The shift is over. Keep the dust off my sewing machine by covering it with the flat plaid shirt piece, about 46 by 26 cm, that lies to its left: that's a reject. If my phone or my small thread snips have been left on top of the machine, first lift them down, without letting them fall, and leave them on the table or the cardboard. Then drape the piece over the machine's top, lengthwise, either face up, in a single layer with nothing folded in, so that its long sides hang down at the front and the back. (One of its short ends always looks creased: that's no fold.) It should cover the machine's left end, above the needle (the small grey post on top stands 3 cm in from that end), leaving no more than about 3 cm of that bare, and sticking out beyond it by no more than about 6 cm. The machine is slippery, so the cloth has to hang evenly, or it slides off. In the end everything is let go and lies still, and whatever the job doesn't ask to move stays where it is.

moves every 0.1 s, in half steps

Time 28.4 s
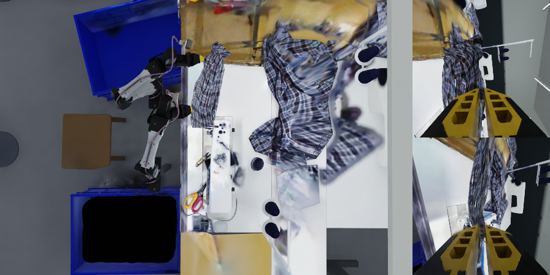C589 R483923293574562524565424498009 L500917356596525514527404489007

R529470434501508484492 L514512431480496497494
R528468432503508484492 L512512431482496497494
R530468430501508484492 L512516427482496499494
R530472430501508484492 L514522429482496501494
R530474422497508484492 L514532425482496505494
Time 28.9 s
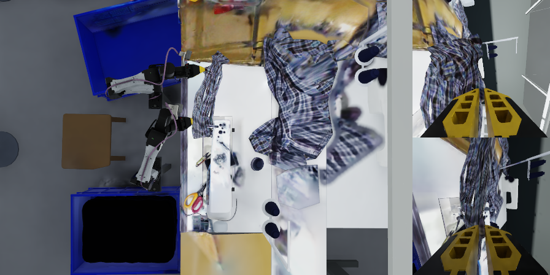C589 R484917280578558526561421495009 L501908342598513514515402489007

R530478418497508486492 L516542419483498511494
R530480420495506486492 L516550419483498515494
R528482420495506488492 L518560417485498521494
R526486421495502490492 L519570411487498525494
R524488417494502492492 L523576407491498526494
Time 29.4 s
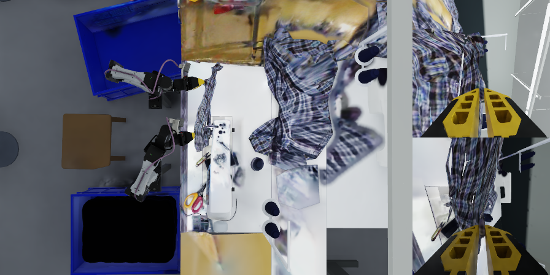C589 R487912259583551522554416493009 L501901323599503511504400496007

R519494447496498494492 L521578437495496526494
R516494459498494496492 L515562445499490522494
R520496457498492496492 L509554439501490518495
R524492433500496494492 L510554419503490518495
R519490445498496494492 L512562433503494520495
